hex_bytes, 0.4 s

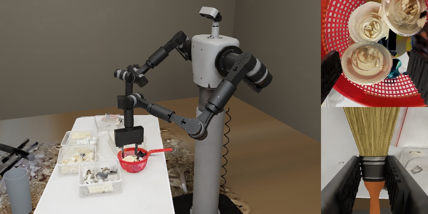R -208 769 1955, -7 97 24, -98 -2 -20, 23. L -159 797 1478, -1 100 0, 92 1 39, 64. Camera 893, 0 34 94, 100 0 0

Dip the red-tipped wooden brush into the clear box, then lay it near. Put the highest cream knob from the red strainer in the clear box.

800800800800800800FFF8007E882080680885E33A
